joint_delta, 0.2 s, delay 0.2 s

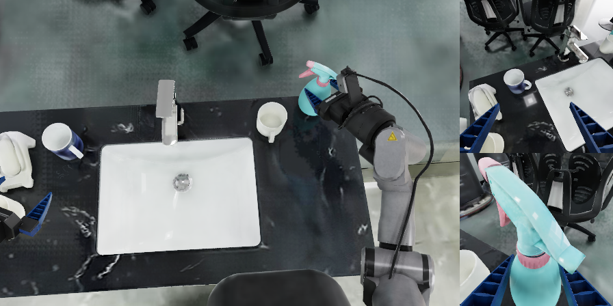R joints -34 -26 -14 -74 118 -53 41, 613 -240 111, 78 45 -43, 50 -87 0, 59. L joints 16 51 55 -121 -86 -78 -66, 340 419 258, 76 -30 -58, -37 -93 0, 101. Camera 143 17 1015, 32 -2 -95, -6 -100 0

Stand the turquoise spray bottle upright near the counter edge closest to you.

R624474471270474401577459
